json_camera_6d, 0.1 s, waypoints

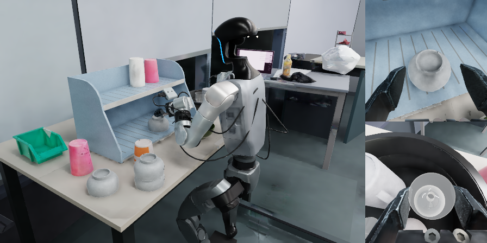R 239 -164 1570, 18 32 93, 97 8 -22, 52. L -87 -41 1209, -56 15 81, 78 -23 58, 74. Camera 528, 0 -93 -37
{"right": {"position": [0.239, -0.164, 1.570], "rotation": [0.147, -0.944, 0.294, 0.973, 0.084, -0.216], "gripper": 0.052}, "left": {"position": [-0.087, -0.041, 1.209], "rotation": [-0.277, -0.961, -0.011, 0.778, -0.231, 0.584], "gripper": 0.074}}

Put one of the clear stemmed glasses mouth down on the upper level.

{"right": {"position": [0.239, -0.161, 1.570], "rotation": [0.139, -0.944, 0.301, 0.973, 0.073, -0.218], "gripper": 0.035}, "left": {"position": [-0.088, -0.042, 1.209], "rotation": [-0.276, -0.961, -0.018, 0.779, -0.235, 0.582], "gripper": 0.074}}
